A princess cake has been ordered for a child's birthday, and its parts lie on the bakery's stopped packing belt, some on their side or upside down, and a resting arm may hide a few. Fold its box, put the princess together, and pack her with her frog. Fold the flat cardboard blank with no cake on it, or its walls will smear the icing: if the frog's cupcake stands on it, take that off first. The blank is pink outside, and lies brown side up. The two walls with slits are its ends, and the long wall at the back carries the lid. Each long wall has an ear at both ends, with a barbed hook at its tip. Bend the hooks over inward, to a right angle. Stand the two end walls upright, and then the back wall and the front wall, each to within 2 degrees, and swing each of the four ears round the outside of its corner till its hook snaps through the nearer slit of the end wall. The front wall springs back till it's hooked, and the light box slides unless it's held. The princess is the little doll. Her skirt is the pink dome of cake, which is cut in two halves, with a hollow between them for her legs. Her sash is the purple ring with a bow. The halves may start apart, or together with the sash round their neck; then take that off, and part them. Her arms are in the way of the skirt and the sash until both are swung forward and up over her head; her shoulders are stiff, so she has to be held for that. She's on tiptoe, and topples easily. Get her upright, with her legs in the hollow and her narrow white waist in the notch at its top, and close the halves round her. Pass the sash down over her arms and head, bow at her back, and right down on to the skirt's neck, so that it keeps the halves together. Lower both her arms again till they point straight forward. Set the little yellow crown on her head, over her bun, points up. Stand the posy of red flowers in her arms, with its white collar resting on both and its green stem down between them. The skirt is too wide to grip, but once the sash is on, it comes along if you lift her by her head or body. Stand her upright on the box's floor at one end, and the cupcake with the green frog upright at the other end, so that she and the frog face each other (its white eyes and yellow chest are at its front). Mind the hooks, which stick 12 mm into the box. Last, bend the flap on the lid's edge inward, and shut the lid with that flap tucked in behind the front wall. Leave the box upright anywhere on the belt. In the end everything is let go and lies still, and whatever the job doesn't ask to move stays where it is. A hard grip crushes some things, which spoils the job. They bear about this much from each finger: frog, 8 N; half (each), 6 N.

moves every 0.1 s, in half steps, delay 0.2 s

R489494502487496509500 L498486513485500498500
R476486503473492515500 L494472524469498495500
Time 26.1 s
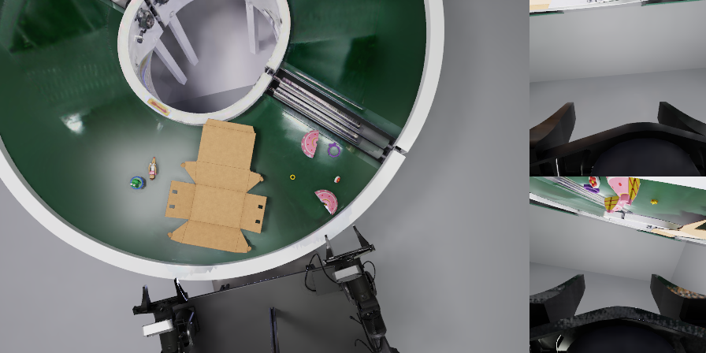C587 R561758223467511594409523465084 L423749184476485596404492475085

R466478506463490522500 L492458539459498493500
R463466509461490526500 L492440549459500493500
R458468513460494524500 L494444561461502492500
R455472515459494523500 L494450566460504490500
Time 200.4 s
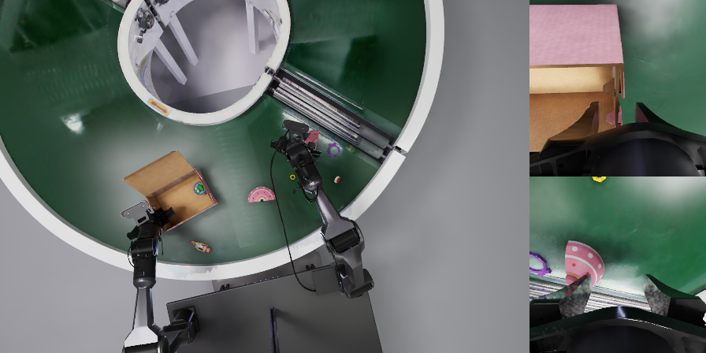C587 R528781293505596526402500520067 L410776235472587540413495450036

R501492507
R500494506
R500498503
hold
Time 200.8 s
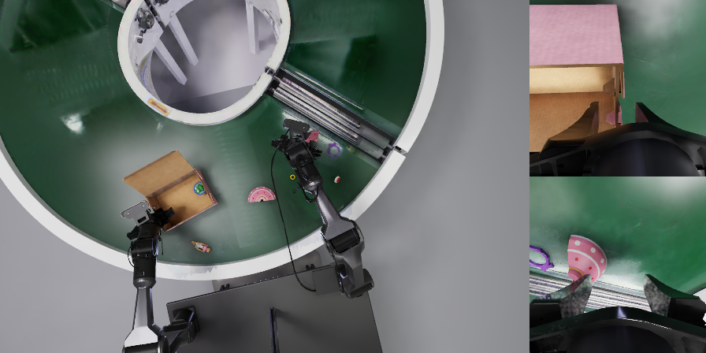C587 R529780294507596528402501521067 L410776235472587540413495450036

hold
hold
hold
R525500507
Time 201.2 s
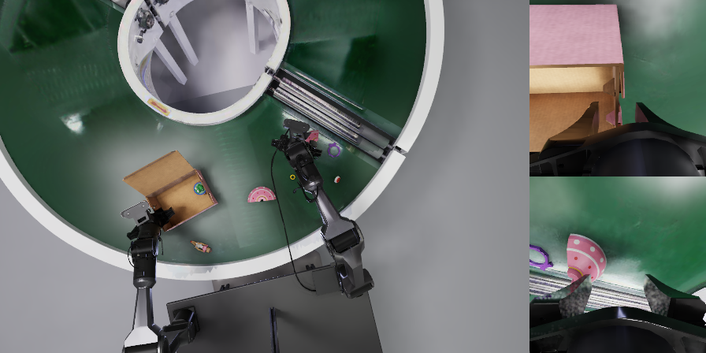C587 R529780295507596528402501520067 L410776235472587540413495450036

R549502513
R571506518
R581506520500502500500
R553524512
R524542506
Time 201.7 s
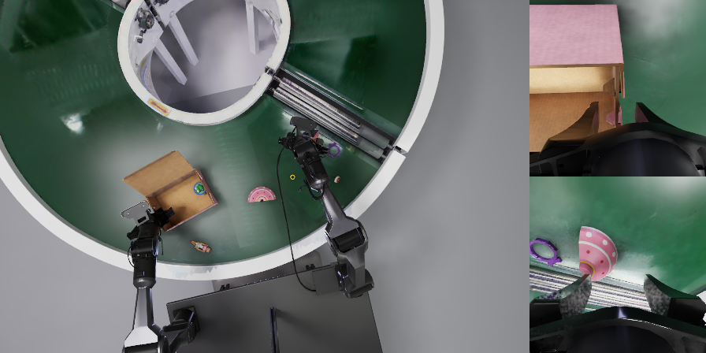C587 R536780297508595529402501521067 L410776235472587540413495450036

R503552500
R496552498
R497548497
R499538498
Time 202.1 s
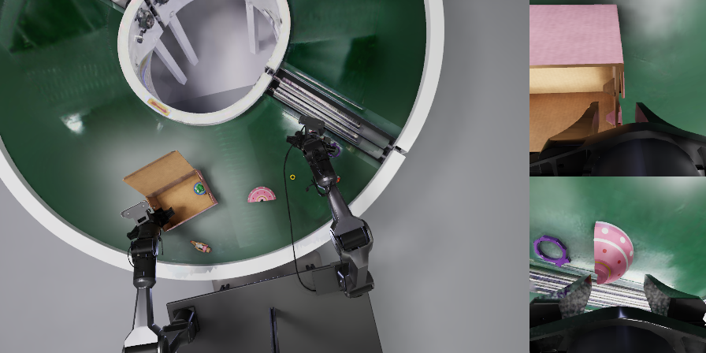C587 R541785299507595530402501521067 L410776235472587540413495450036

R500534497
R500530497
R500532497
R500532497
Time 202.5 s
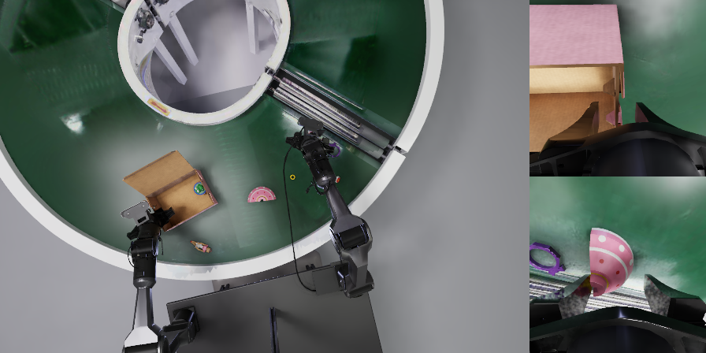C587 R541789299507595530402500521067 L410776235472587540413495450036

R502532496
R502530496
R502528496
R502522496
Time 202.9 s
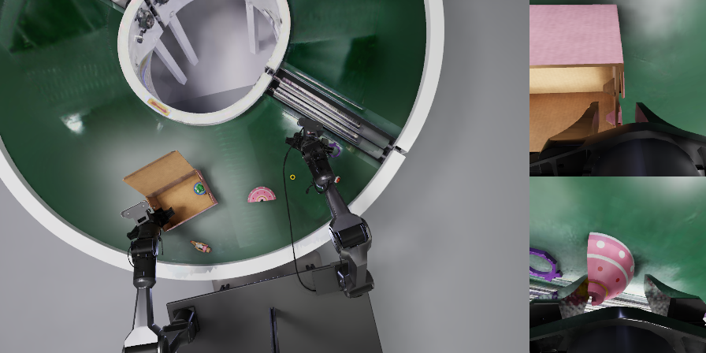C587 R541792299507595530402500521067 L410776235472587540413495450036

R502518496
R502514496
R502514496
R502514496
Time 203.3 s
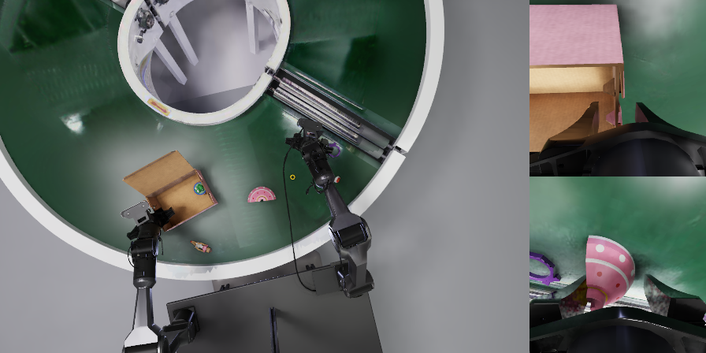C587 R541794299507595530402500521067 L410776235472587540413495450036

R502514496
R502512496
R500508497
hold
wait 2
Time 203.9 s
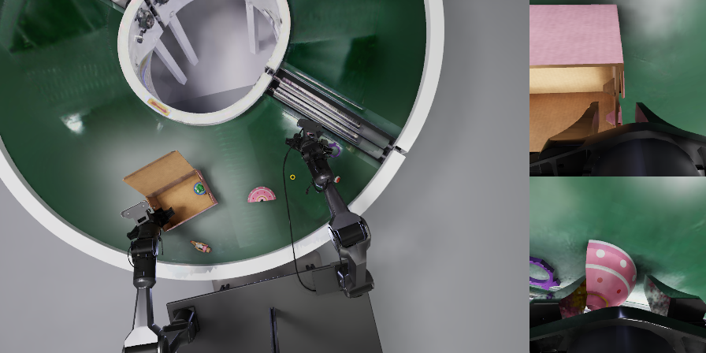C587 R541795298507595529402501521067 L410776235472587540413495450036

hold
R500500500500500500483
R500500500500500500483
R500500500500500500491
hold
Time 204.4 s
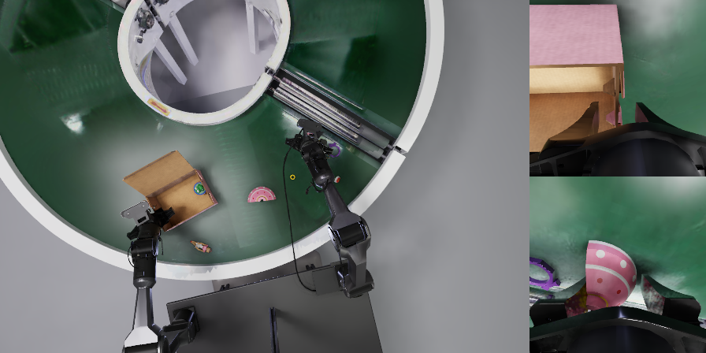C587 R541795298507595529402501521055 L410776235472587540413495450036

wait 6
R500486500
R500474497
R495442491500486500500
R493412485500472500500
R486386481502460499500
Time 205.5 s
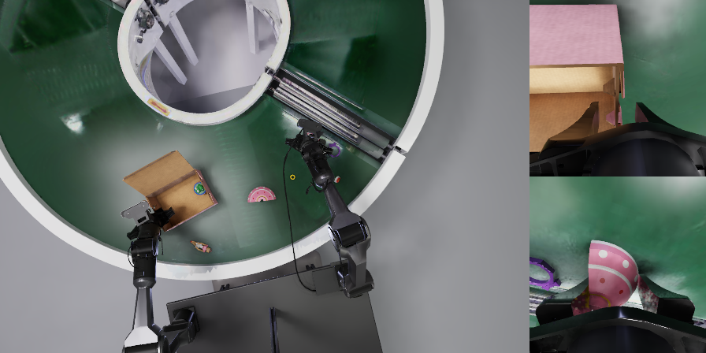C587 R541795298507596528402501521051 L410776235472587540413495450036

R482374476504454502500
R479376470504450502500
R477382464501448502500
R469396453501448502500
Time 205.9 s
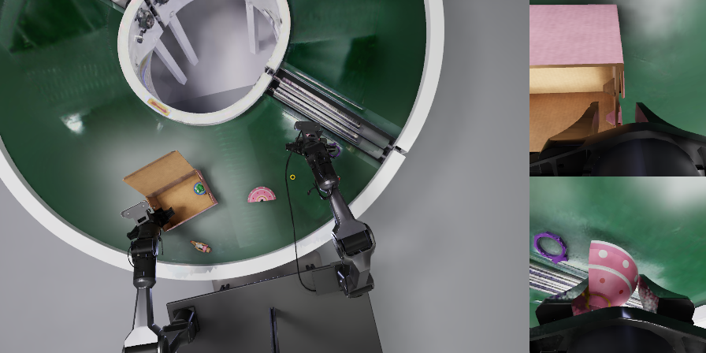C587 R539781295502596529400502500051 L410776235472587540413495450036

R462408438501448502500
R453434427503450503500
R445458418500452503500
R452478436498462504500
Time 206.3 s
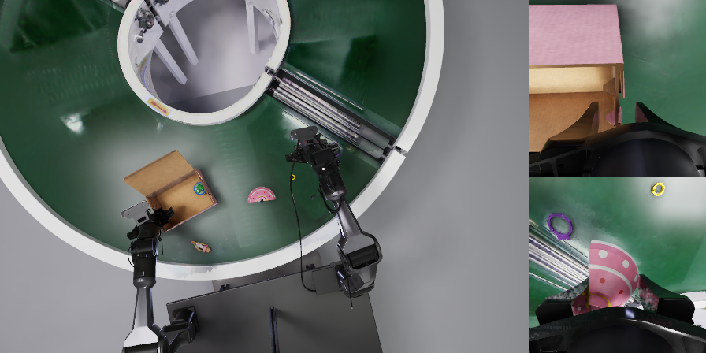C587 R536766288494596529404502473051 L410776235472587540413495450036

R450486437498464504500
R446490433500462503500
R453492443501466504500
R449492441502464506500
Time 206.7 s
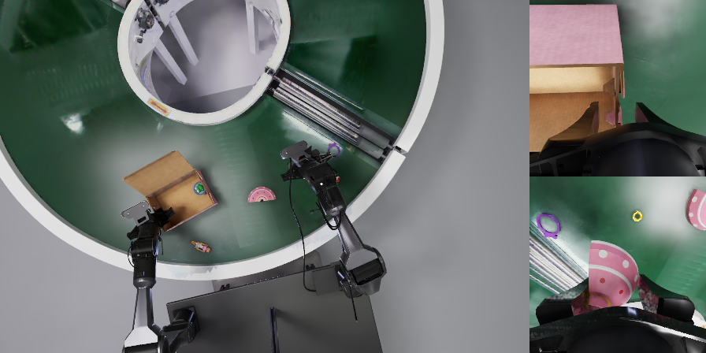C587 R530763277489596525412503453051 L410776235472587540413495450036

R443494435501460507500
R451494444500466506500
R447496440500464506500
R445496434500462506500
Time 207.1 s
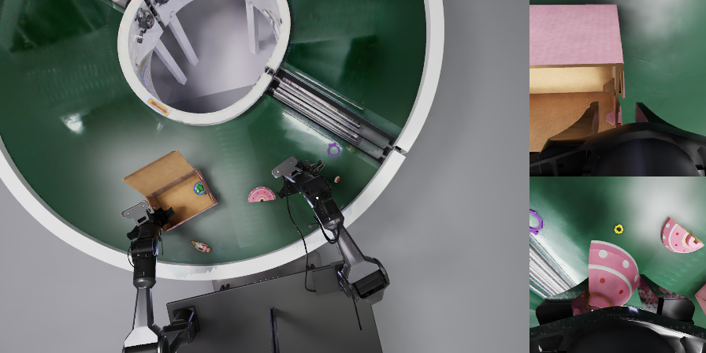C587 R524763267485596523423503436051 L410776235472587540413495450036

R450498443500468506500
R446498438498466507500
R444498432498462507500
R450500440498466507500
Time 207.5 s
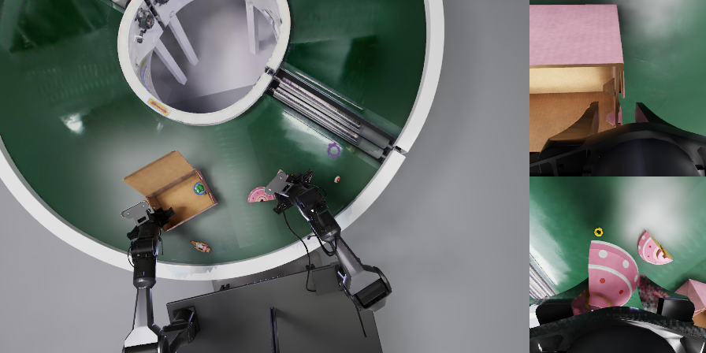C587 R518762257481596520436503423051 L410776235472587540413495450036

R448506437497464505500
R446514433497462505500
R452516441497468505500
R454532444497466505500
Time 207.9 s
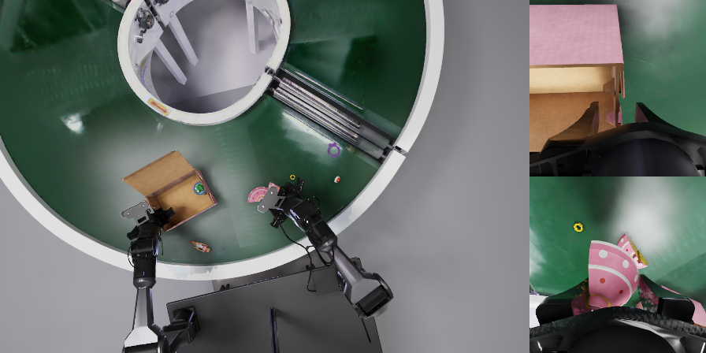C587 R512762248477596516452503412051 L410776235472587540413495450036

R453546446497464505500
R459544456495468504500
R463556461494466505500
R465568466494464505500
